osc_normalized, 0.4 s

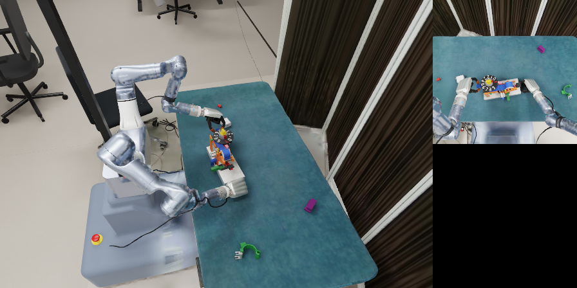R 432 -126 18, -15 83 -54, 98 17 0, 0, tips -15 102 93, -38 110 128, -34 77 77, -48 82 64, -65 80 58. L 417 151 126, 15 -63 -76, 98 22 0, 26, tips -5 99 115, 12 118 146, 13 82 71, 32 78 72, 49 80 66. Camera 225 -829 1142, 12 65 -75, 98 -19 -1

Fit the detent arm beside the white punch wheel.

[0.000, 0.000, 0.002, 0.000, 0.000, 0.000, 1.00, 0.000, 0.000, 0.000, 0.000, 0.000, 0.000, 0.000, 0.000, 0.000, 0.000, 0.000, 0.000, 0.000, 0.000, 0.000, -0.009, 0.042, 0.001, 0.000, 0.000, 0.000, 0.39, 0.000, 0.000, 0.000, 0.000, 0.000, 0.000, 0.000, 0.000, 0.000, 0.000, 0.000, 0.000, 0.000, 0.000, 0.000]
